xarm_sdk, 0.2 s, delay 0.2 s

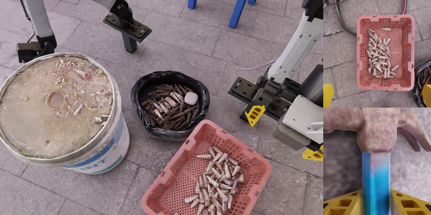R 397 -445 21, 49 9 -87, 80 -44 41, 26. L 278 353 465, 48 0 -88, -2 -100 -1, 94. Camera 512 262 845, -36 -28 -89, -59 81 -1
right.set_servo_cartesian([397.1, -445.4, 20.7, 154.5, -16.6, 68.9])
right.set_gripper_position(234)
left.set_servo_cartesian([278.2, 352.7, 465.2, -179.2, -28.7, -1.3])
left.set_gripper_position(850)

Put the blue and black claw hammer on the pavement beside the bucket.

right.set_servo_cartesian([412.8, -444.0, 21.4, 152.3, -18.5, 69.6])
right.set_gripper_position(352)
left.set_servo_cartesian([278.3, 352.7, 465.3, -179.2, -28.8, -1.3])
